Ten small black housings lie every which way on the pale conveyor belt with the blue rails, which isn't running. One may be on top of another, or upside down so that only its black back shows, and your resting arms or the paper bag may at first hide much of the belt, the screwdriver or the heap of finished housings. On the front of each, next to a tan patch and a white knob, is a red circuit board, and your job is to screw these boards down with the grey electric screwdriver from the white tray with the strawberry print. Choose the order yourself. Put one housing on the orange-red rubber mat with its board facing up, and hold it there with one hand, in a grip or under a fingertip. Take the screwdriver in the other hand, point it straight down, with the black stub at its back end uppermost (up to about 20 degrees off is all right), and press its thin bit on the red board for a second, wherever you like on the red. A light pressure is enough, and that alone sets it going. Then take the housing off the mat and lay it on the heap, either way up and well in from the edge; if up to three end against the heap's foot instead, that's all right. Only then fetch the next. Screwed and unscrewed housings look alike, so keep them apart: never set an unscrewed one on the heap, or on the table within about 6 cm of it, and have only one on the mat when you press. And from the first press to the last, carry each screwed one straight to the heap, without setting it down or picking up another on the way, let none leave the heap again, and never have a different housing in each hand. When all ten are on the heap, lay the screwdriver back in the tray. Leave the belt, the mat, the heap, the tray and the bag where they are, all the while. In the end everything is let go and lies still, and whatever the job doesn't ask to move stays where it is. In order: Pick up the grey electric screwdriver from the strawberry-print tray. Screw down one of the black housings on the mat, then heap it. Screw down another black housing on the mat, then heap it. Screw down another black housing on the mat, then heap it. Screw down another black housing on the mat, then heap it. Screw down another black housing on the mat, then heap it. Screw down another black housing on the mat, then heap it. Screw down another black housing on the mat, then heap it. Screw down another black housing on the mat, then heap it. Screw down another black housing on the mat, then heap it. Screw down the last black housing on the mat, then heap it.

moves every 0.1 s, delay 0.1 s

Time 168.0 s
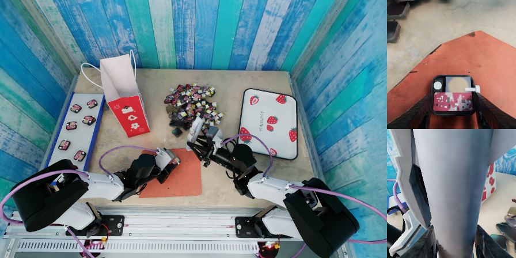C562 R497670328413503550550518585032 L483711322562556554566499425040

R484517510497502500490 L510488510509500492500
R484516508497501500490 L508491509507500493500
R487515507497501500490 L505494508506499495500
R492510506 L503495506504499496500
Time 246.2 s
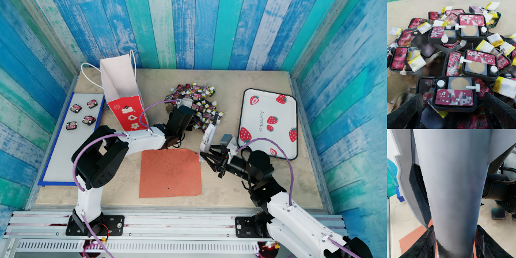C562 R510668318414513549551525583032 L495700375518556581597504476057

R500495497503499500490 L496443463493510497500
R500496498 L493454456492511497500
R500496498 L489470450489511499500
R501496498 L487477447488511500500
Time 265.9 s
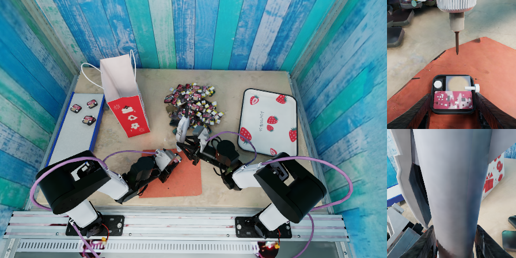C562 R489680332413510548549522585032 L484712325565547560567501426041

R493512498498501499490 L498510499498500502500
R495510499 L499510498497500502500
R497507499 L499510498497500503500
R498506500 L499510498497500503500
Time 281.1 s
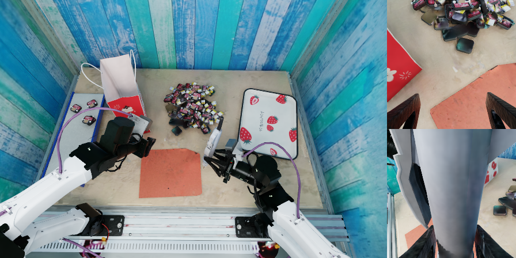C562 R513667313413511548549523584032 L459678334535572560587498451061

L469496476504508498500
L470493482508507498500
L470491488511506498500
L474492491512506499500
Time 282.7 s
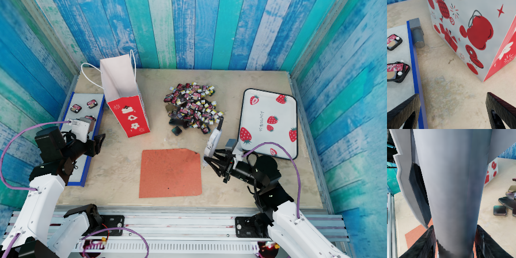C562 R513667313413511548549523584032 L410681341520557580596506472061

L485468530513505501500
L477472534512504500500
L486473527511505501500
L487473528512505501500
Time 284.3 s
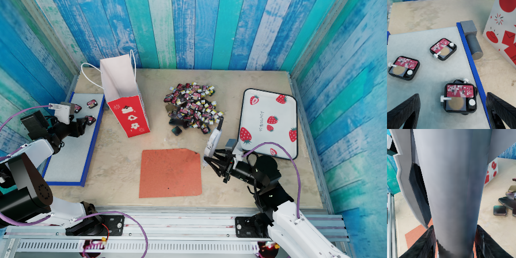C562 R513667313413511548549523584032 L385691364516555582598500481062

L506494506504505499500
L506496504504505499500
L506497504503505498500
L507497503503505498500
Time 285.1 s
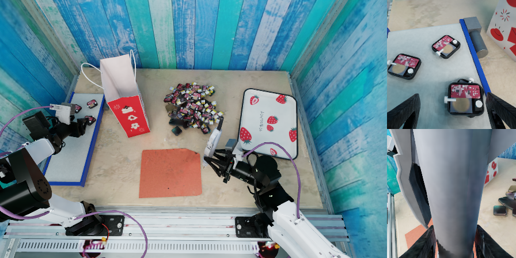C562 R513667313413511548549523584032 L384693365515555582598500482062

L509492501503505498500
L509493501503505498500
L509493501503505498500
L509493501503505498500
L509493501503505498500
L509493501503505498500
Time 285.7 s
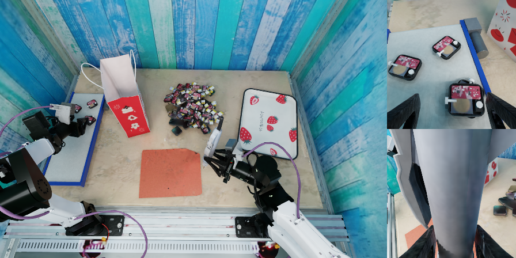C562 R513667313413511548549523584032 L384693365516554583598500481062

L508494501502505498500
L506495500502504499500
L504496500
L502496500
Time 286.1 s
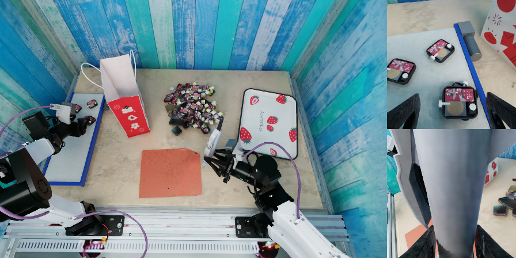C562 R513667313413511548549523584032 L386692365519553583598498479062

L502497500
L501497500
L501497500
L501497500
L501497500
L501497500
L501497500
L500497500
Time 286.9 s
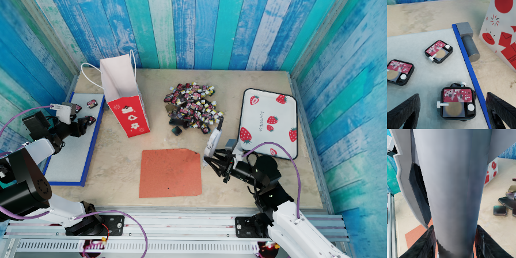C562 R513667313413511548549523584032 L387692365520552583597498477062

L500497500
L500498500
L500497500
L502503503501499501500
L504508505
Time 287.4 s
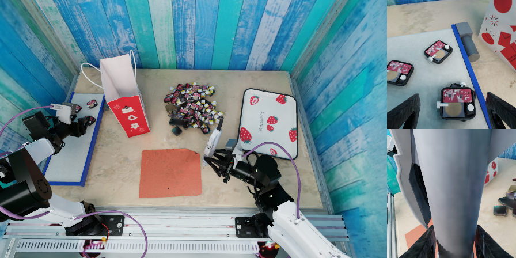C562 R513667313413511548549523584032 L387692365520552583597499477062

L504512506501498501500
L503512505
L503513504
L501512503
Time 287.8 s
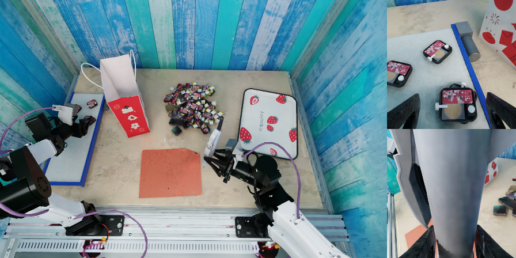C562 R513667313413511548549523584032 L387694366520551584597500477062

L501514503498498499500
L502516502497498499500
L502515501497498499500
L502514501
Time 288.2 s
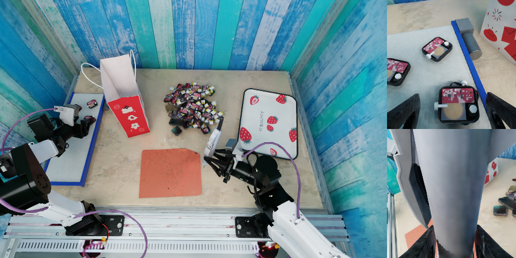C562 R513667313413511548549523584032 L387696366520551584597500477062

L502511501
L502509501
L502507501
L502507501
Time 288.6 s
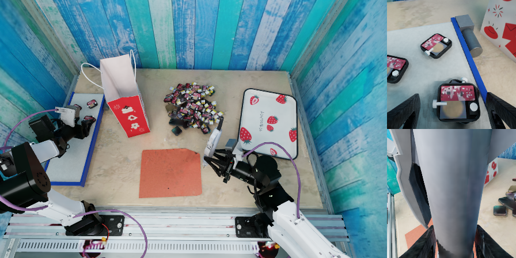C562 R513667313413511548549523584032 L387698366520551584597500477062

L502507501
L502508501
L502507500
L501506500
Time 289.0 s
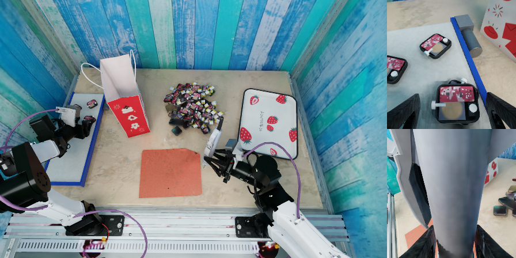C562 R513667313413511548549523584032 L387698366520551584597500477062

L501506500
L501505501
L501505501
L501505501
L501505501
L501505501
L501504500
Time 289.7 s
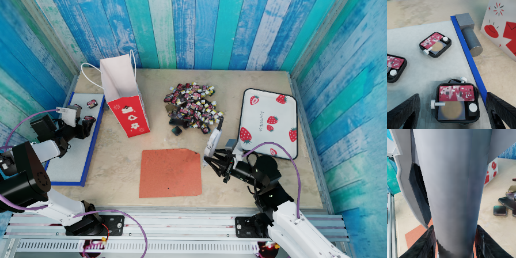C562 R513667313413511548549523584032 L388699366519552583597500477062

L500502500
hold
hold
L500501500500500500495
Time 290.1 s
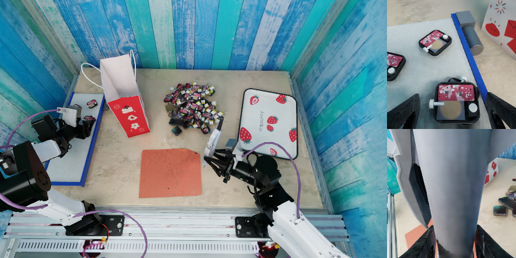C562 R513667313413511548549523584032 L388699366519552583598499478062

L500501500500500500495
L500501500500500500495
L500500499500500500495
L500500499500500500495
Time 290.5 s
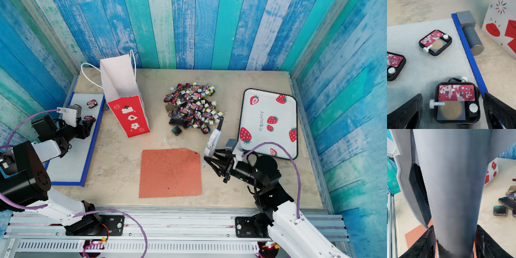C562 R513667313413511548549523584032 L388699366519552583598500478056

L500500499500500500495
L500500500500500500495
L500500500500500500495
L500500500500500500495
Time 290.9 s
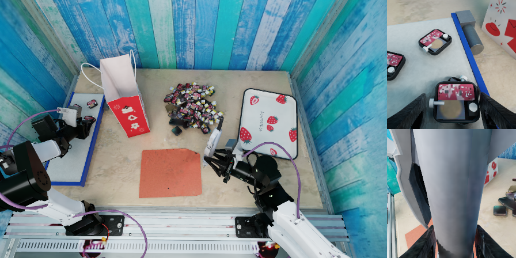C562 R513667313413511548549523584032 L388699366519552583598499478049

L500500500500500500495
L500500500500500500495
L500500500500500500495
L500500500500500500495
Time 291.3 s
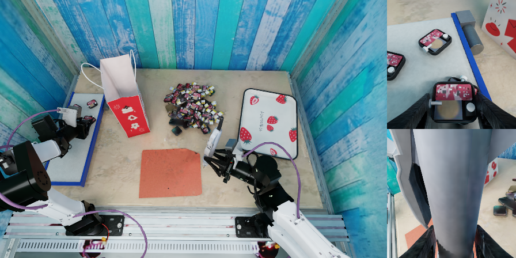C562 R513667313413511548549523584032 L388699366519552583598499478042

L500500500500500500495
L500500500500500500495
L500500500500500500495
L502485497498500498509
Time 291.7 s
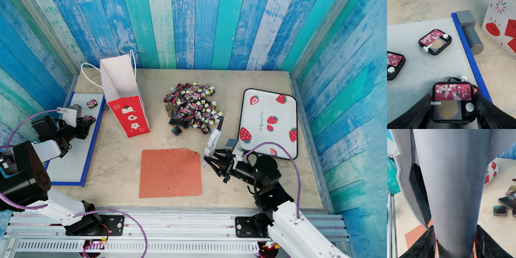C562 R513667313413511548549523584032 L388699366519552583598499478040

L503471494495500497500
L503471494495500497500
L508463487496500498500
L513461480497500499500
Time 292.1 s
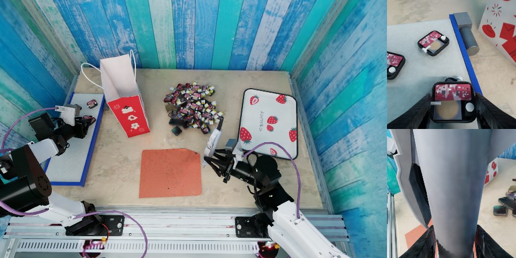C562 R513667313413511548549523584032 L388696365520555581598497479040

L514466479496500500500
L519471474498501501500
L524482468
L524489466497501501500
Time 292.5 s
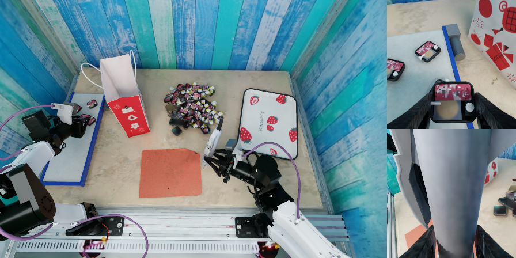C562 R513667313413511548549523584032 L393686360519555581598498478040

L527495464
L528498464498501501500
L528501464
L529501465498501500500
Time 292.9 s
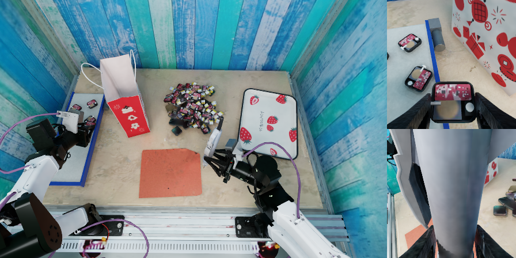C562 R513667313413511548549523584032 L401685349520556580597499476040

L529502467499501500500
L528505470499501499500
L531504473501503499500
L534502477503504498500
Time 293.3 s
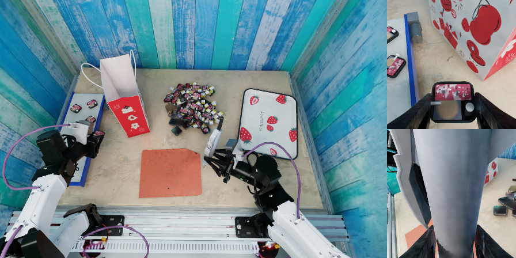C562 R513667313413511548549523584032 L412686340523555580596500472040

L528500483504503498500
L529500488504503498500
L531499493505504498500
L531497496506505498500
